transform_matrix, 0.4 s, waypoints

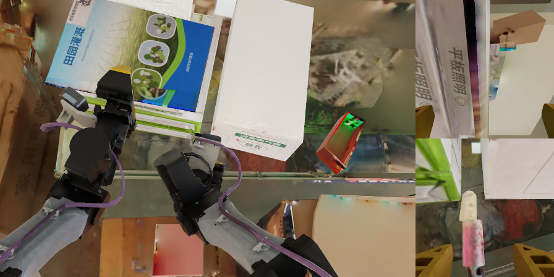R 424 -102 28, 69 -23 -68, -27 -96 5, 46. L 517 57 211, 97 -23 -2, 2 -1 100, 85. Camera 148 -8 856, 37 -12 -92, -5 -99 11
right matrix: 0.665 -0.275 0.694 0.424 -0.152 -0.960 -0.234 -0.102 0.731 0.050 -0.681 0.028; gripper: 0.046
left matrix: 0.231 0.017 0.973 0.517 0.973 -0.006 -0.231 0.057 0.002 1.000 -0.018 0.211; gripper: 0.085

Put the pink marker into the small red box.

right matrix: 0.676 -0.250 0.694 0.428 -0.166 -0.968 -0.188 -0.095 0.719 0.012 -0.695 0.015; gripper: 0.045
left matrix: 0.223 0.027 0.974 0.481 0.975 -0.009 -0.223 0.068 0.003 1.000 -0.029 0.224; gripper: 0.093
